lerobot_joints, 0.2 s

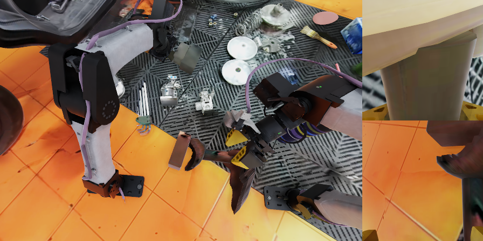R joints 32 89 60 -68 -56 -47, 130 -67 148, -50 66 -56, 76 2 -65, 66. L joints -16 131 107 -34 -11 -72, 551 179 70, 55 3 -84, 72 -53 45, 40. Camera 78 61 563, 31 6 -95, 7 -100 -3
{"right_j1.pos": 32.3, "right_j2.pos": 88.9, "right_j3.pos": 60.5, "right_j4.pos": -68.3, "right_j5.pos": -55.7, "right_j6.pos": -46.9, "right_grip.pos": 69, "left_j1.pos": -16.4, "left_j2.pos": 130.7, "left_j3.pos": 106.9, "left_j4.pos": -34.4, "left_j5.pos": -10.6, "left_j6.pos": -71.7, "left_grip.pos": 43}

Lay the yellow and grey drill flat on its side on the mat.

{"right_j1.pos": 32.3, "right_j2.pos": 88.9, "right_j3.pos": 60.5, "right_j4.pos": -68.3, "right_j5.pos": -55.7, "right_j6.pos": -46.9, "right_grip.pos": 70, "left_j1.pos": -13.7, "left_j2.pos": 130.4, "left_j3.pos": 111.2, "left_j4.pos": -35.2, "left_j5.pos": -5.9, "left_j6.pos": -77.3, "left_grip.pos": 0}
